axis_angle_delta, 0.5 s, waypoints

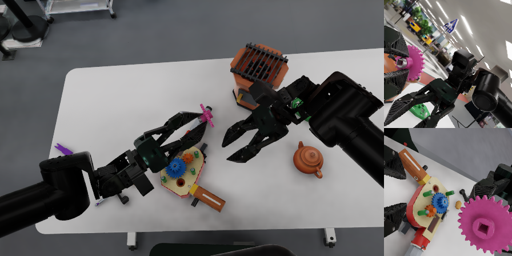R 420 -26 126, -33 73 -60, 94 26 -20, 39. L 461 40 239, 59 -81 0, -58 -43 -69, 21. Camera 155 -3 854, 42 9 -90, 3 -100 -9

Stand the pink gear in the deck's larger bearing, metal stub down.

right position: 5.3 -3.5 7.9; rotation: 0.41 0.84 -0.35 35.1; gripper: 4.0
left position: 0.0 0.0 0.0; gripper: 0.0
